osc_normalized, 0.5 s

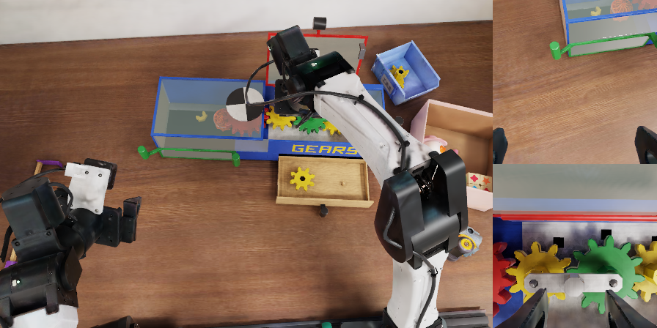R 457 -97 139, 38 -6 -92, -10 -99 2, 39. L 247 250 215, 67 -18 -72, -25 -97 1, 85. Camera 28 23 885, 37 -1 -93, -5 -100 -1

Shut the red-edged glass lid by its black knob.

[0.156, -0.101, 0.302, -0.053, -0.530, -0.015, 0.07, 0.000, 0.000, 0.000, 0.000, 0.000, 0.000, -0.71]
